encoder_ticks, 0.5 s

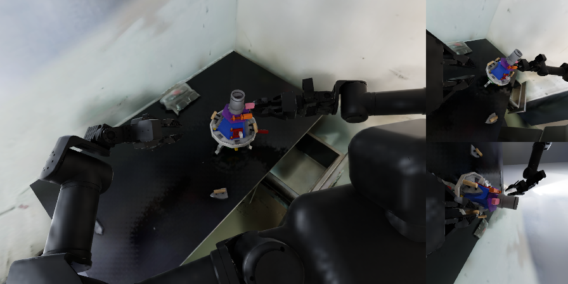R joints 88 -134 -68 -105 -66 -11 10, 488 59 142, 29 93 -23, 95 -24 21, 11. L joints 65 83 66 -101 34 -27 -60, 417 337 182, 35 -74 -57, -81 7 -58, 21. Camera -29 326 767, 54 -12 -83, -21 -98 1
3049,527,1269,851,1301,1919,2157,11,2787,2992,2798,904,2437,1741,1360,21

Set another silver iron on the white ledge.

3059,513,1270,879,1294,1909,2194,0,2787,2992,2798,904,2437,1741,1360,23
